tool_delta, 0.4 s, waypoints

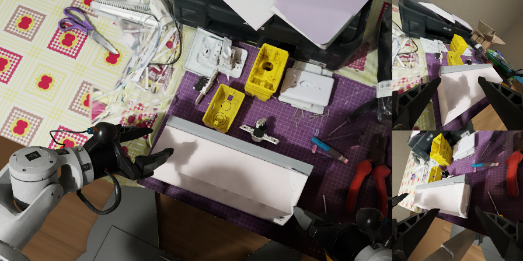R 229 847 59, -36 76 54, 82 53 -21, 82. L -80 845 208, 78 49 39, 61 -45 -65, 82. Camera 964, 0 96 26, 100 0 0

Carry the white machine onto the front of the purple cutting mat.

R502501490499500500500 L503494491500500500500
